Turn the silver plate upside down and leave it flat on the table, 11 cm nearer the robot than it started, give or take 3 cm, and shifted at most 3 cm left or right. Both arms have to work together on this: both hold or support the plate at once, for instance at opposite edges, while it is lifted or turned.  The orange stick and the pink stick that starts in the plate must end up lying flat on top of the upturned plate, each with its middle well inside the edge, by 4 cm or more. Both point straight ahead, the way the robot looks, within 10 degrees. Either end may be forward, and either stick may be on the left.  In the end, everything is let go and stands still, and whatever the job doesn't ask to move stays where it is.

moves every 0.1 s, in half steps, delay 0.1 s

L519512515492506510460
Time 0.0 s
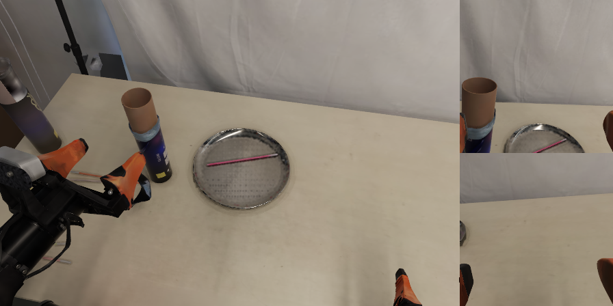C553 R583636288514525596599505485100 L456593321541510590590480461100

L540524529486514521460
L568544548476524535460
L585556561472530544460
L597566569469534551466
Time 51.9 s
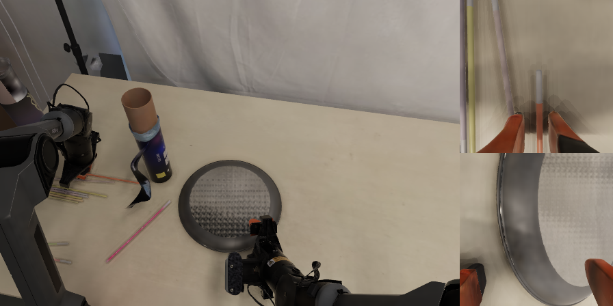C553 R513674318477571566498432573080 L401680367474596503520502598014

R503486507506502501500 L499512504
R503486507506502501500 L499516504
R503486507506502501500 L500500500
R503486507506502501500 L500500500
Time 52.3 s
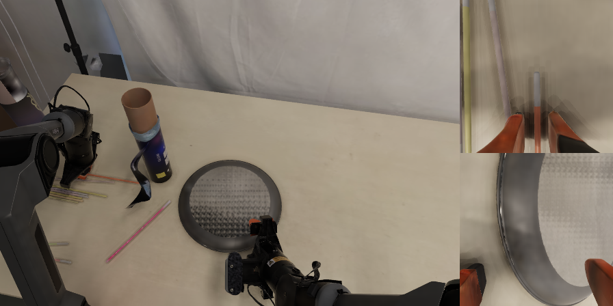C553 R513674318477571566498432573080 L401681368473596504520502598014

R503486507506502501500
R503486507506502501500
R503486507506502501500 L500502500500500500486
R503486507506502501500 L500502500500500500486
R503486507506502501500
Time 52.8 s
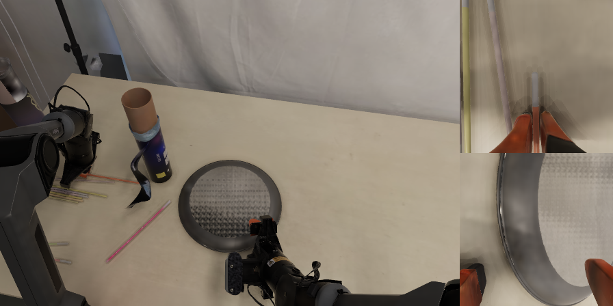C553 R513674318477571566498432573080 L401681368473596504520501598003

R503486507506502501500
R503486507506502501500
R503486507506502501500
R503486507506502501500
R503486507506502501500
R503486507506502501500
R503486507506502501500
R503486507506502501500
R503486507506502501500
R503486507506502501500
R507470513507506507500 L506474497506504501498
R510456520508508511500 L509448494513508502498
R542436541511518516500 L531432457513520502498
R576418567516528521500 L548422434513530504498
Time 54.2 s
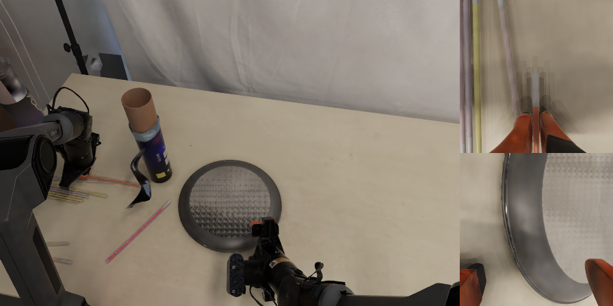C553 R515674316477573564499434575080 L402678365473596506522500598003

R606406584523538522500 L568434409509540502498
R617396591529542523500 L577448402507546503498
R626400582530544521500 L590462405504550501498
R634406572530544519500 L599472412506552499498
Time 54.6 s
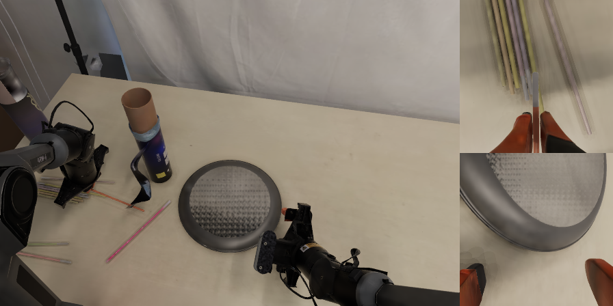C553 R532668323483571568519435573080 L413670348475596514542498591003

R640412561530544517500 L614478425506558497498
R644414550529544515500 L624484435507560495498
R646418537529544513500 L638484455507562493498
R648420527529544511500 L643484470506562491498
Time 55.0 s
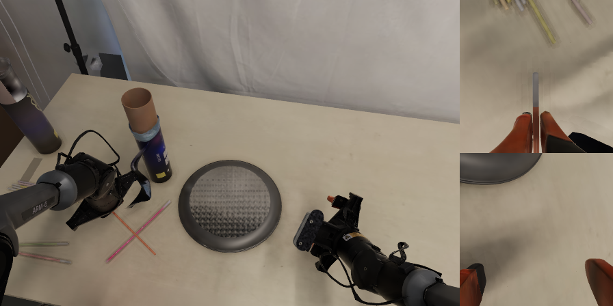C553 R555663327495568573541435564080 L432668334482596521570497572003

R645426515528544509500 L649480492506560491498
R642428507528544509500 L652476505504558491498
R626432500529540505500 L652470528505552493498
R613436497529536503500 L652470540503550495498
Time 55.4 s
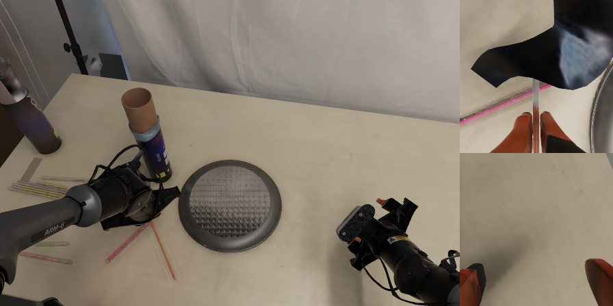C553 R577660325509567574559437550080 L456666332494596527590494543003

R595438498527532501500 L646474549502546500498
R584438500526528499500 L639476555502544502498
R566440506526522497500 L633484566503540504498
R554442508526516495500 L628488575503540506498
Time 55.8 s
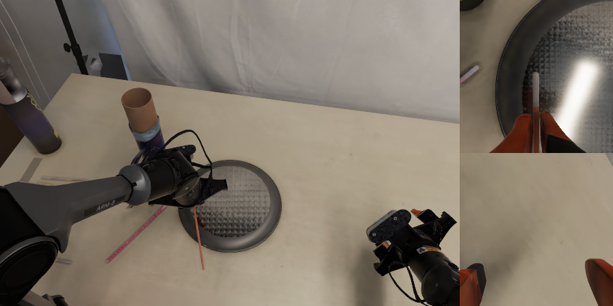C553 R590659319519567572569439539080 L481664341502596529598493517003

R538442517525510493500 L617498579503536506498
R527442523525506491500 L607504581503534506498
R522442528525504491500 L589514570501530506498
R520442529525504491500 L577522561499528506498
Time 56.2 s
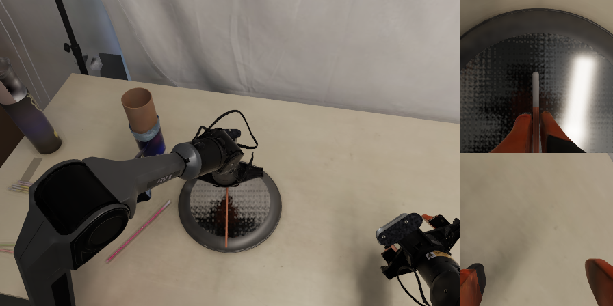C553 R593660317521567571571439536080 L500667354504595530600497497003

R520440529525504491500 L554528538497520507498
R520440529525504491500 L537532521495514505498
R517448527523504492500 L518526507495508505498
R515458524517502493500 L508518500496504503498
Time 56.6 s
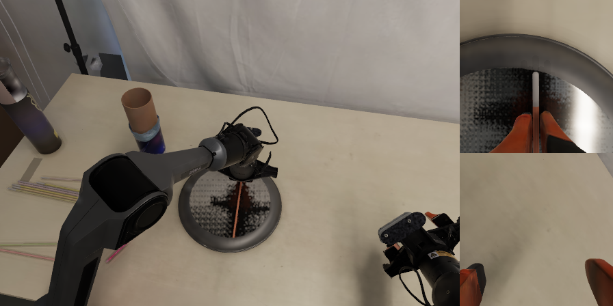C553 R594657318523563574570437532080 L507675360503596527599501486003

R509472517511502496500 L506502501
R503486507506500497500 L506494501
R500496502 L508494500
L506496501
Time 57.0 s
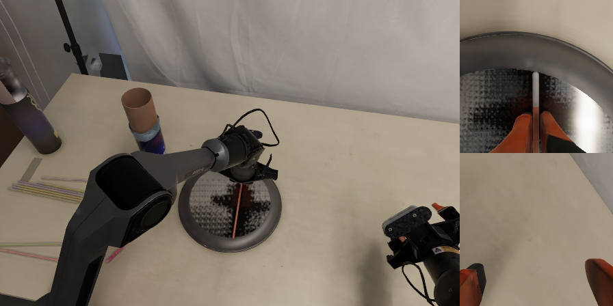C553 R596652321525558578569433528080 L507676360502596526599502485003

L506496501
L506496499
L504496499
L504496499
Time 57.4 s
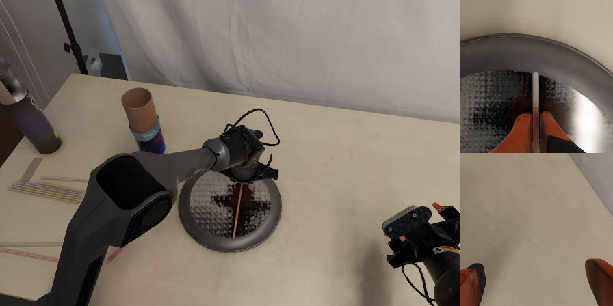C553 R596652321525558578569433528080 L508676361502596526599502484003

L504496499
L502496498
L502496500
hold
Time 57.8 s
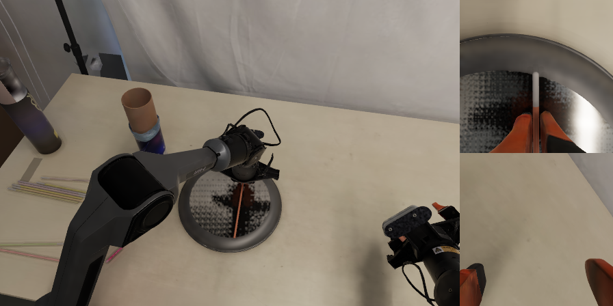C553 R596652321525558578569433528080 L508676361503597526599501484003

L500496500
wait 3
L500498500500500500516
L500498500500500500516
L500498500500500500510
hold
hold
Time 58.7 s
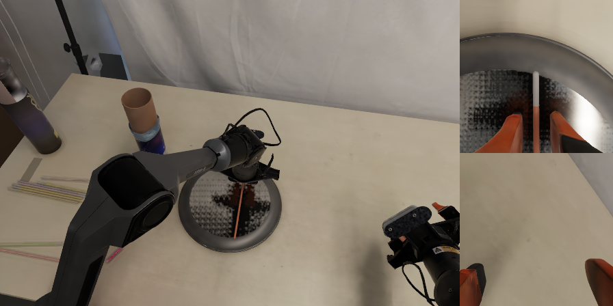C553 R596652321525558578569433528080 L508676361503597526599501484017

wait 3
L503468504505500495500
L507438507510502490500
L482412491511510486500
L452404473511520486500
L415440449506530491500
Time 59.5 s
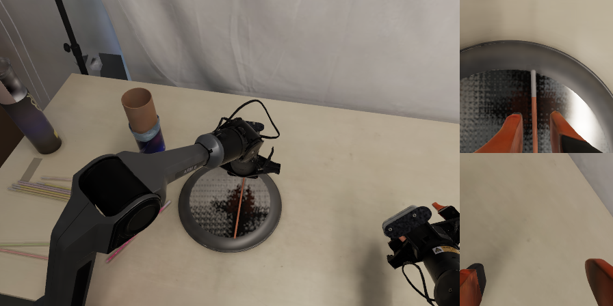C553 R596652321525558578569433528080 L507666359508595529598498481017

L392476437503534495500
L384512427500536500500
L383528423501536504500
L384536427499534506500
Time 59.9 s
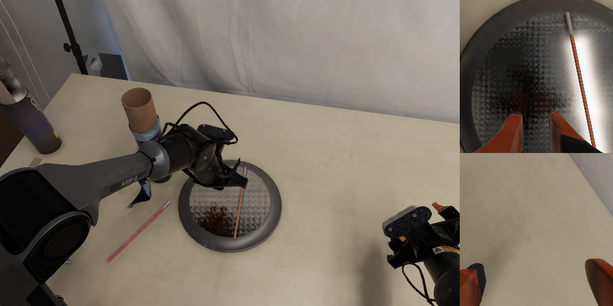C553 R596652321525558578569433528080 L489661347515595526593496463017

L385540431499532506500
L382542439499528506500
L382544445500526508500
L389540460500520508500
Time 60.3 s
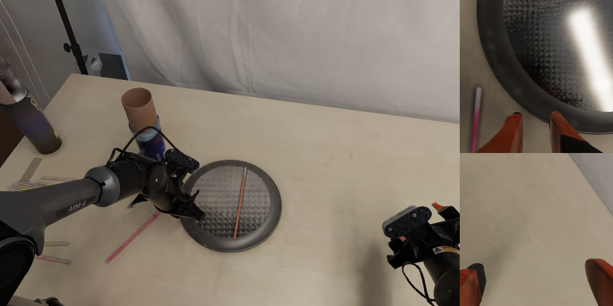C553 R596652321525558578569433528080 L469667334515597520584498447017

L396538469498516509500
L413530480499512506500
L424526484499510504500
L441520489498506502500
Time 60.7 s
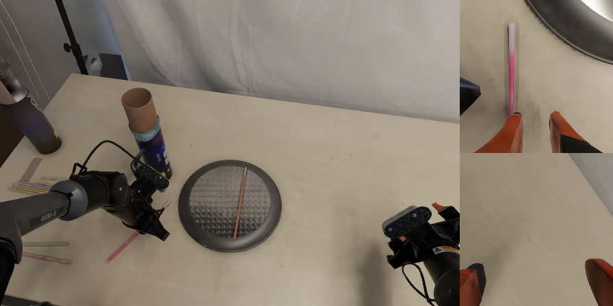C553 R596652321525558578569433528080 L453673328513598515579499439017

L454516493498504502500
L473510495
L485508495
L493508495
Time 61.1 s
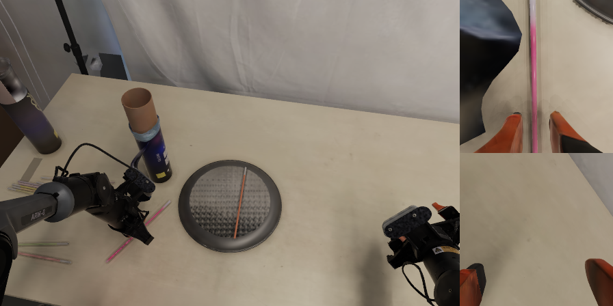C553 R596652321525558578569433528080 L446674328513598515577500436017

L495508495
L495508495
L495506497
L498504500
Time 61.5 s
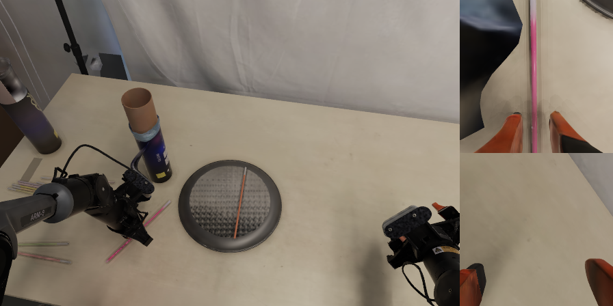C553 R596652321525558578569433528080 L446675327512598514577499436017

hold
hold
hold
hold
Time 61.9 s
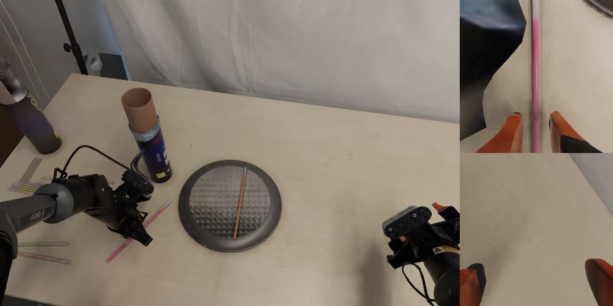C553 R596652321525558578569433528080 L445675327512598515577500437017

L500506498
L500512498
L500514500
L500514500
L502514500
